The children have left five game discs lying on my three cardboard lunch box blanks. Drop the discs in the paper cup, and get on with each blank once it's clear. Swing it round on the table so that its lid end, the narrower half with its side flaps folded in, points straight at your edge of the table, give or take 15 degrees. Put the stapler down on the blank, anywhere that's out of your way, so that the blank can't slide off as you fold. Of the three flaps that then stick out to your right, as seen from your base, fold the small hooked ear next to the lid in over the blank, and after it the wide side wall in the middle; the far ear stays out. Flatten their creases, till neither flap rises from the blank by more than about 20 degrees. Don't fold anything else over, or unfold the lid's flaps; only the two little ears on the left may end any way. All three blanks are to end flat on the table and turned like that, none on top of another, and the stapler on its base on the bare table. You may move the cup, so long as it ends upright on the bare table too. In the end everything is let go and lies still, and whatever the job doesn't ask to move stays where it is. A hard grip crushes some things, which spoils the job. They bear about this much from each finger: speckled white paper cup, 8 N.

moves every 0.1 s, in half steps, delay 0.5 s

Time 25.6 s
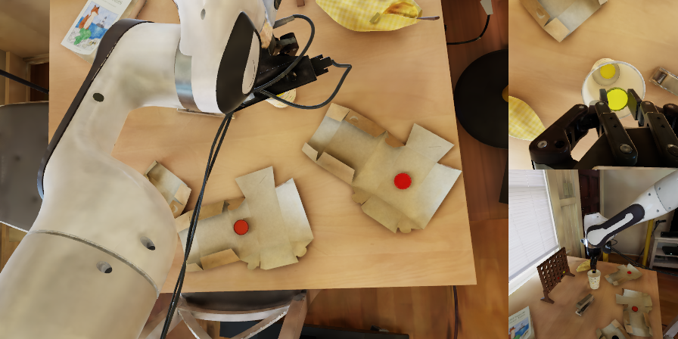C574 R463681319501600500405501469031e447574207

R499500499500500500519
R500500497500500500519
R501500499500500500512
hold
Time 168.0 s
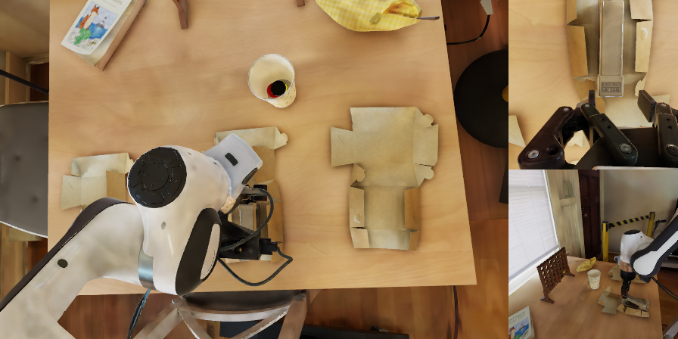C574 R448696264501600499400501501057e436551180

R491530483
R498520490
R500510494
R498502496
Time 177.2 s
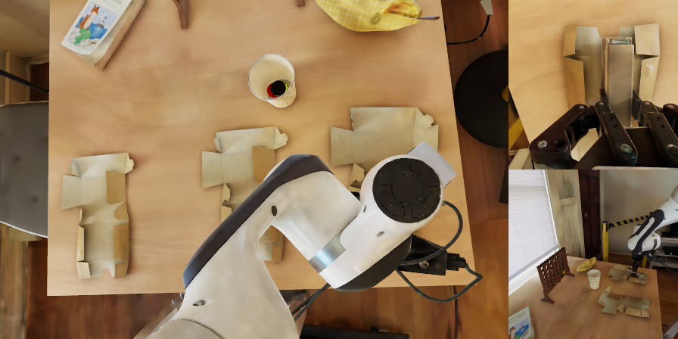C574 R512705263499600500400499506038e456562195

R497496497
R497496497
R497496497
R497496497
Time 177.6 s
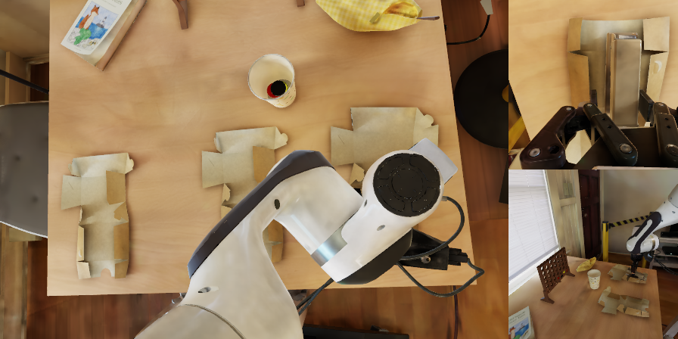C574 R513706264500600499400500506052e456563197

R497496497
R497468497
R497440497
R517420502500500508489
R534408502499500518489
R558432506498500528472
R582460509500500535482
R581488511498500534482
R578520522500498535479
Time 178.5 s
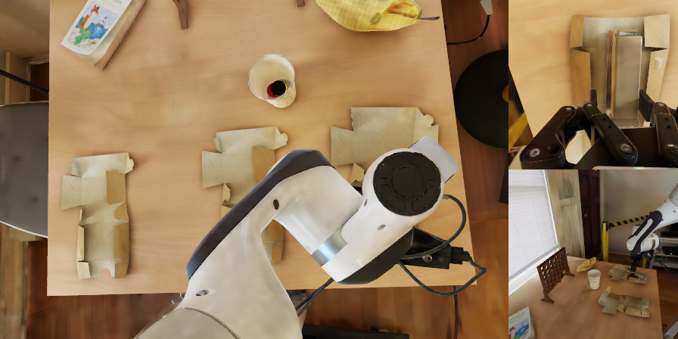C574 R514702265501600501400500506050e458562195

R573544533500496535486
R566556541498496534488
R560568541498496531490
R552570538499496527492
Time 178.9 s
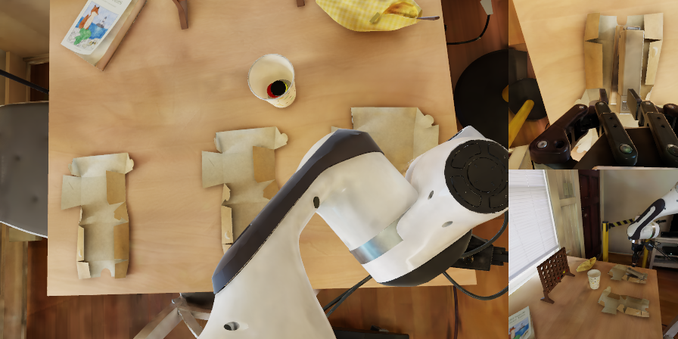C574 R522692266489599502401488507027e463561193

R541566536499496524494
R531556532498496520500
R518546525499496516500
R508540518499496510500
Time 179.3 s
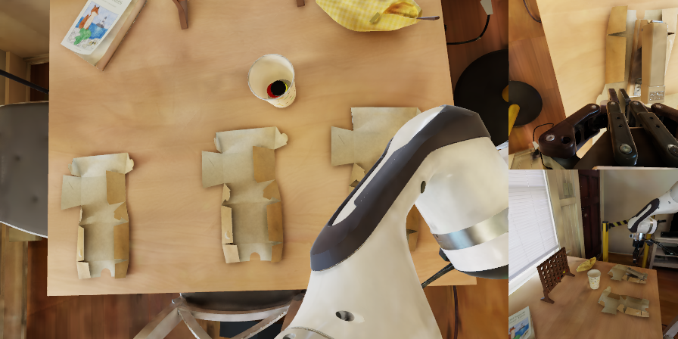C574 R534696268471596503405471507008e476571198

R499534513499496507500
R495528509499498507499
R493526507499498507499
R496524504500498506499
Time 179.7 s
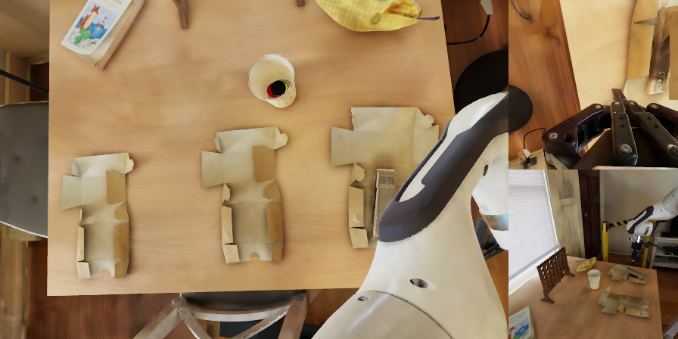C574 R539703271463593503407463507001e484581202

R496526502500498506499
R496522502
R497518503
R497514503
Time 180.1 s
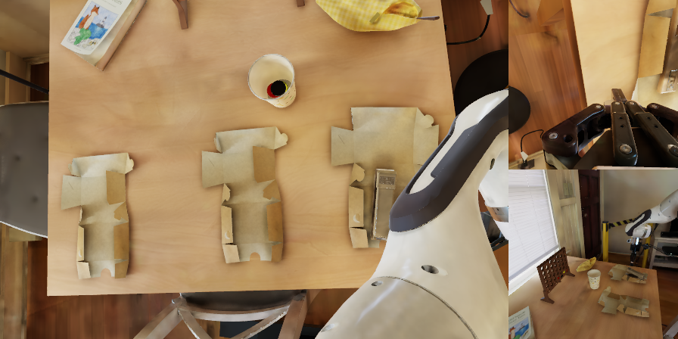C574 R540708273462592502408462506001e487587204

R500510503
R499508501
R499508501
R499508501
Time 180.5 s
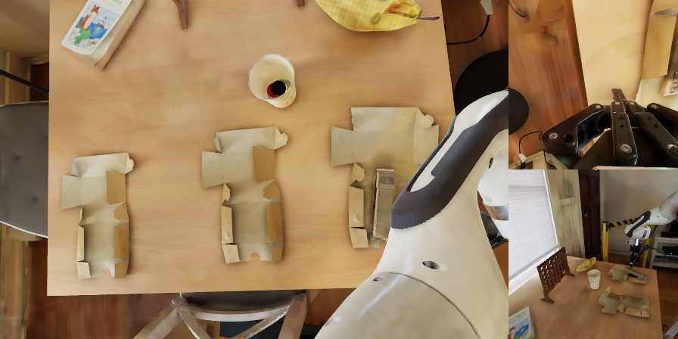C574 R540710273461592502408461506001e487588204

R497506500
R497504500
hold
hold
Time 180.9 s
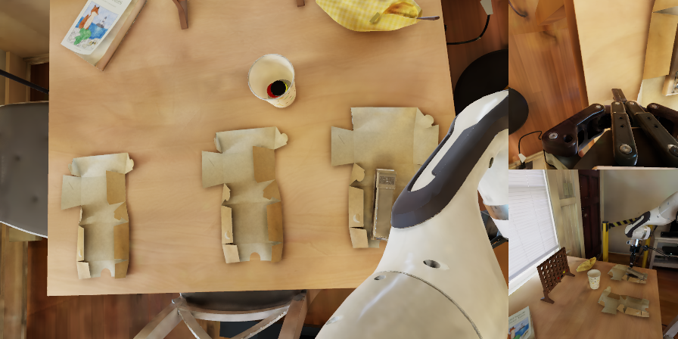C574 R540711273461592503408461506001e488589204

hold
hold
R489498500
R480498501
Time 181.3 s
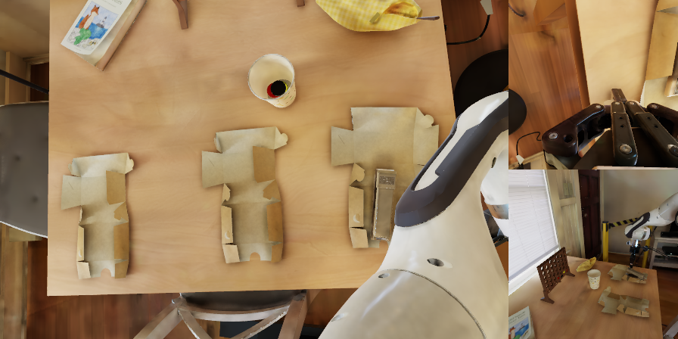C574 R540712273460591502409460505001e488590204

R472496501
R465492500
R462486497
R459482494
R457478493
R457476493
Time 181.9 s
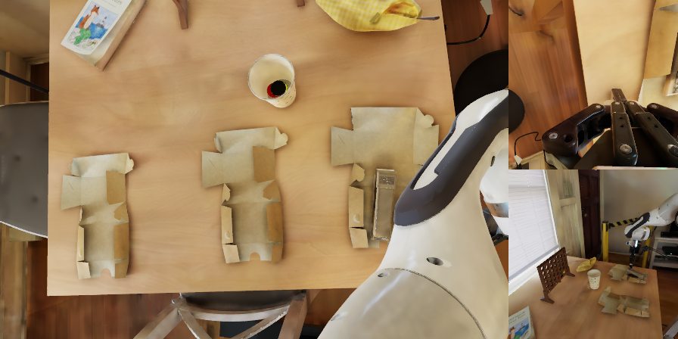C574 R539712274459591502409459505001e488590205

R457478493498506496499
R457482493498506496499
R457488493498506496500
R457494493498506496499
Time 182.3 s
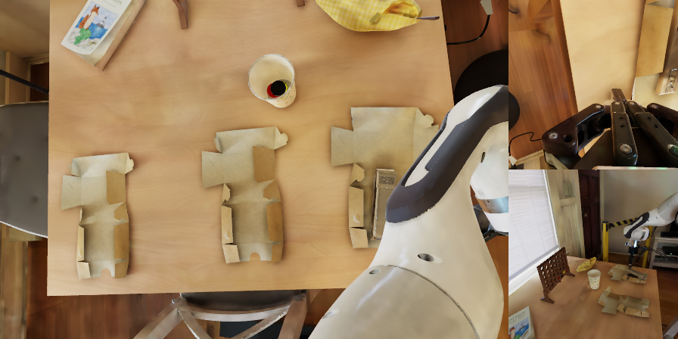C574 R535711275458591502409458504001e487589205

R460502493498506493499
R463508492498506493499
R470514491498506493499
R477516492500506494499
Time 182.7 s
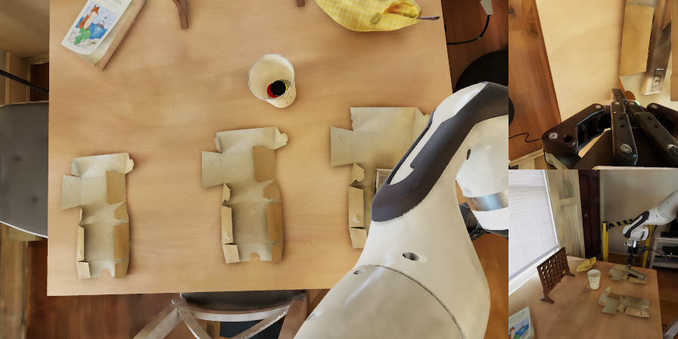C574 R530709276457590501410457503001e484586205

R481520491498506496499
R484526491498506496499
R484524491498506496499
R484524491498506496499
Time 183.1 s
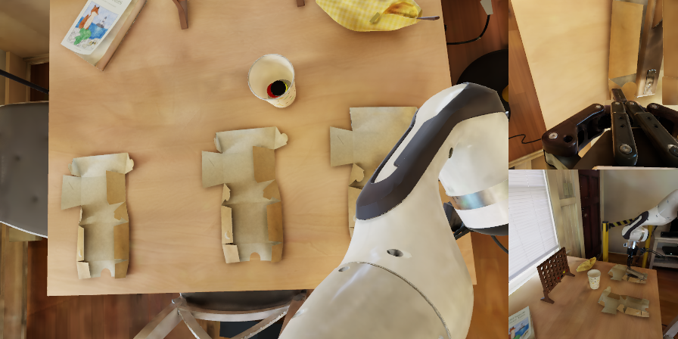C574 R525711276457590501410457503001e482585205

R484524491498506496499
R484524491498506496499
R484524491498504496499
R484524491498504496499
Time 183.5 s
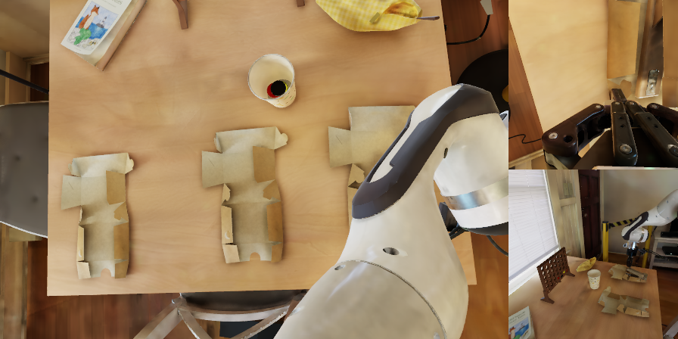C574 R525711276457590502410457504001e482585205

R488498489
R493472490497504500499
R513458495499504504499
R533446501499504510499
R563454510498504514499
R584468516498504517499
R573490516497504511499
R563518529496504507499
R546532538494502506499
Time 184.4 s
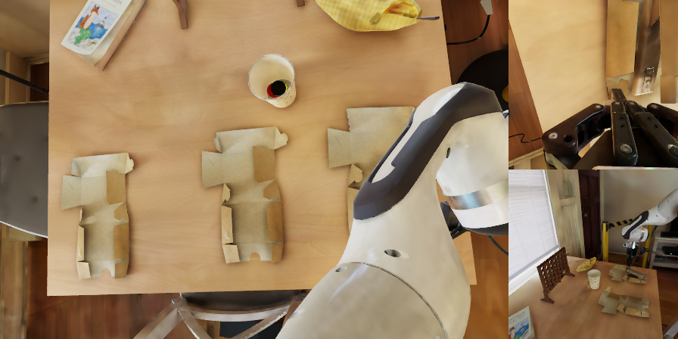C574 R526708277455589502411455503001e484586204

R534532543494500503499
R524532545494500500499
R519530541494502497499
R514528535494502497499
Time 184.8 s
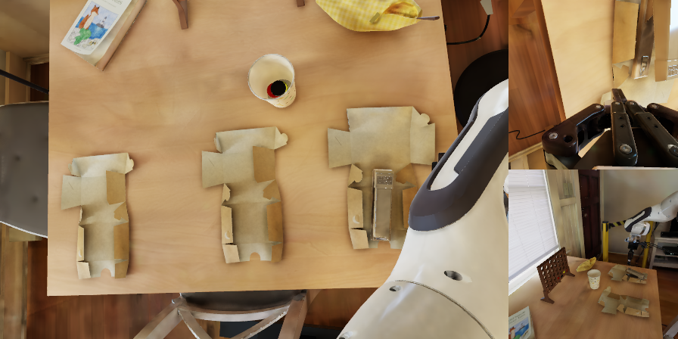C574 R537702278448585505415448504001e492592203

R512524528494502497499
R510518518494502497499
R507516513494502497499
R502516510494502497499
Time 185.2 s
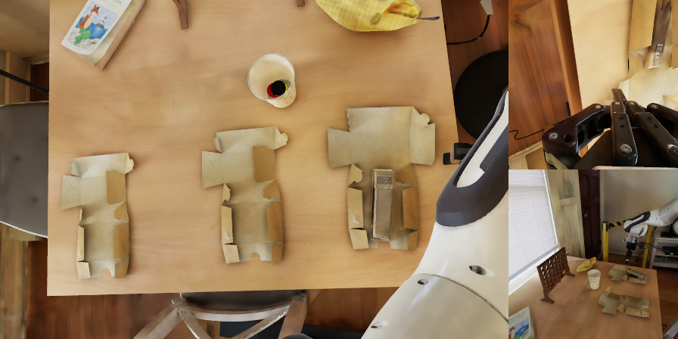C574 R540705283446584504416446503001e497602203

R497518509496502496499
R495520509496504496499
R494516506494504494499
R500514506494504494499
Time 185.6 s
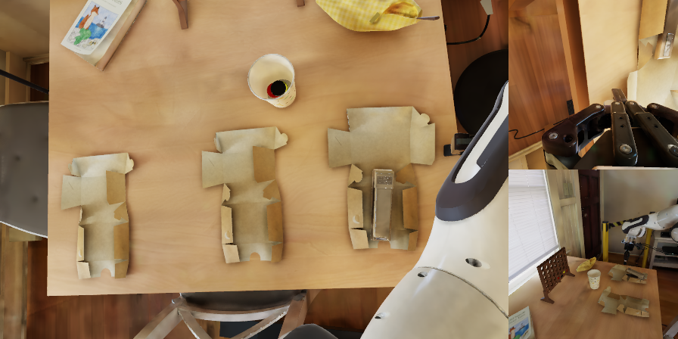C574 R541708287446584504416445503001e499611204

R502510507494504494499
R503510506494504494499
R502508504494502494499
R502508504494502494499
